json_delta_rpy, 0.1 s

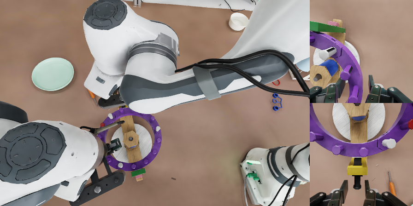R 261 63 170, 7 2 -100, -23 97 0, 35. L 52 112 155, 8 -5 -100, -39 92 -8, 47. Camera -3 7 706, 38 -11 -92, -4 -99 10

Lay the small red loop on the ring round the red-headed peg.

{"right": {"position": {"x": -0.4, "y": -0.2, "z": 2.9}, "grip": 0.39}}
